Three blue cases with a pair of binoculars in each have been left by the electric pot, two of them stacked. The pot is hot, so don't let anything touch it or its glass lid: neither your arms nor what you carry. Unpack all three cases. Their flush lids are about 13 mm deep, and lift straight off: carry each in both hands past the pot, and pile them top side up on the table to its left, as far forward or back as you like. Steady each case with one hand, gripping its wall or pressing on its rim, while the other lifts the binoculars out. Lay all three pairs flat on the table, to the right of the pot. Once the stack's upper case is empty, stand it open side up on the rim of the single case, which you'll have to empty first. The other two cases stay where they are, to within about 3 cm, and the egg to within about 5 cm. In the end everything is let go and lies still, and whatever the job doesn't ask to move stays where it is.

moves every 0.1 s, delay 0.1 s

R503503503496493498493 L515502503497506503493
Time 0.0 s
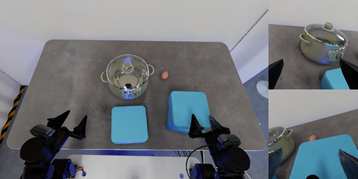C563 R569640295488516598594534506090 L440643296536522590592477469090

R507506506492487496493 L530504506495512505493
R500503503495487497500 L521501505497508505500
R496502502496484497493 L520499506498507505492
R502503505493483495493 L528500507497510507493
R501503503495487496500 L521501506498508505500
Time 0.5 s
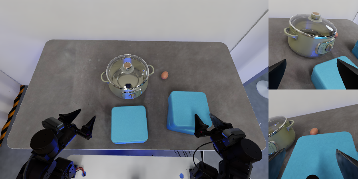C563 R573642298475527593594531516079 L452645298549532581587479456079

R500503502496486495492 L521500506499508506493
R504503505494484494493 L529500507498511507493
R504504504495488496500 L523499506499509505500
R503505502496487495492 L522499506499509506492
R505504504495485493492 L530500507498512507493
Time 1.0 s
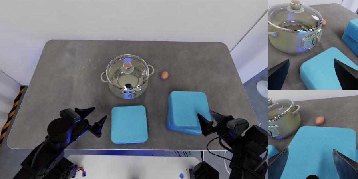C563 R575644300461538584591527530071 L463647299557541571581483444071

R503504503496488495500 L524500505499509506500
R503504502496487495492 L524500505500509506492
R505503504495485493493 L531500507499512507492
R504504503496488495500 L524501506499509506500
R504505502496488494493 L524502505499510506492
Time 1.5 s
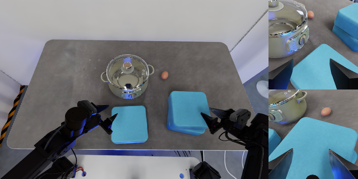C563 R578646302449550570585521547057 L476649302563552558572489431057

R506505504495486493493 L531501506499512508493
R504505503495489495500 L525503504499510506500
R504506502495489494492 L525503504499510507492
R506505503495486493492 L531503506499512508492
R505505503496489495500 L525503504499510507500
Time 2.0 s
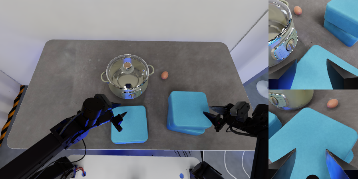C563 R581648304443560556577516561045 L489650305565560546561494421046

R504506501496489494492 L525504503499511507492
R506505503495487492493 L531505505499513509493
R505504503496489494500 L526505504499511507500
R505505502495489494492 L526506503500510508492
R506505503495487493492 L531505505500512509492
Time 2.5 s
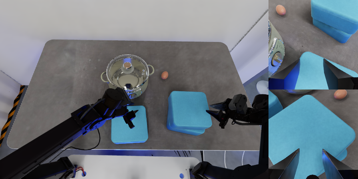C563 R585651307442571541566512574034 L502652307564568534548499412035

R505505502496489495500 L525505504500510507495
R505505501497489495492 L524507504500510508492
R506504503497487493492 L531506505500512509492
R505504502497490494495 L526507503500510508500
R505505502496489494492 L525509503500511509492
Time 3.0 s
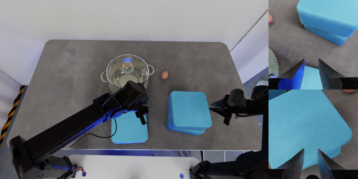C563 R589653309446579528552506585021 L516653309561575525532505406022

R507504503497487493493 L530507505501512510492
R505504502497489495500 L525508504501510508495
R505504501497490494493 L523510503501510509493
R505503502498489494494 L525508505502510509494
R506503502498489495500 L524510505502509509500
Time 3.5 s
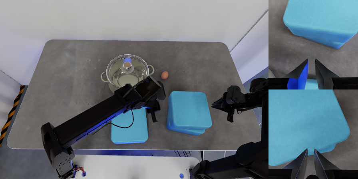C563 R592655311453586517537502593009 L529654312555582517516510402010

R503503499498494498500 L513510500500506506500
R501503499498495499492 L510508501500505505491
R501502500498495498492 L512506503501505505491
R501502500498494498500 L512508503501505505500
R501502499498495499500 L509510501500505505500
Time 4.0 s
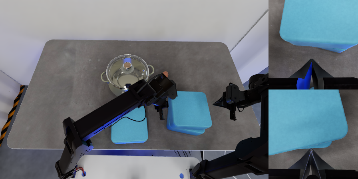C563 R595655312457590513527499596000 L536655314551585515508513401000

R500502499498496500500 L508508500500504505500
R500501499498497500500 L507508501500503504500
R500501499497497500500 L506509500500503504500
R500502498497497500500 L506508501500503504500
R499502498497498501500 L506508501500503504500
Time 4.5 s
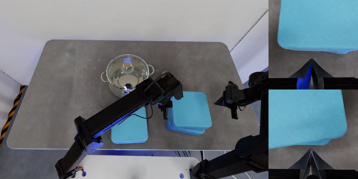C563 R596655313461591510520498598000 L541656314548587514501515401000

R498502498 L503508499499502503500
R498502498 L500509499499502503500
R497502498 L500507500
R497502498 L500507500
R498501498 L500507500
